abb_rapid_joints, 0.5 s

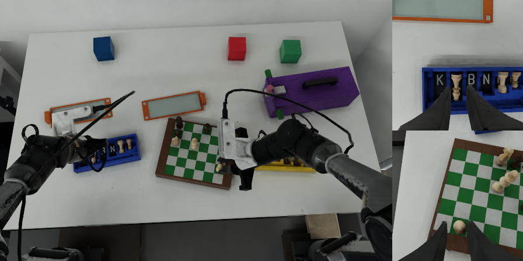R joints 24 89 -41 54 43 -106, 212 -72 79, 2 57 -82, 100 -3 0, 21. L joints -8 81 -36 2 30 -21, 271 271 68, 34 1 -94, 17 -98 5, 16. Camera 0 -1 853, 37 -1 -93, -3 -100 0
T_ROB_R: MoveAbsJ [24.0,89.3,-40.6,54.4,42.6,-105.8], vmax, fine, tool0;
T_ROB_R: g_MoveTo 21.3;
T_ROB_L: MoveAbsJ [-8.1,81.1,-35.8,2.0,29.8,-20.7], vmax, fine, tool0;
T_ROB_L: g_MoveTo 16.3;

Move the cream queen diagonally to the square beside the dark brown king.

T_ROB_R: MoveAbsJ [23.7,89.7,-40.8,54.0,42.4,-105.7], vmax, fine, tool0;
T_ROB_R: g_MoveTo 20.1;
T_ROB_L: g_MoveTo 15.7;
